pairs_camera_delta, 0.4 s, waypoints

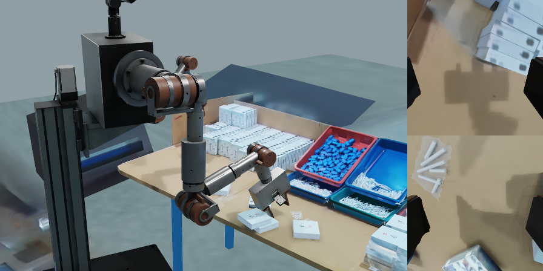R 278 272 1782, 37 78 51, -77 56 -30, 71. L -38 -107 2389, 23 86 45, 89 0 -45, 72. Base. Camera 910, 0 -94 -34

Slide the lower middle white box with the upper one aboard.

R: position x=-38 y=+2 z=-3 rotation rx=+0.1 ry=-8.1 rz=-2.6 grip=+1 | L: position x=+0 y=+0 z=+0 rotation rx=+0.0 ry=+0.0 rz=+0.0 grip=-1
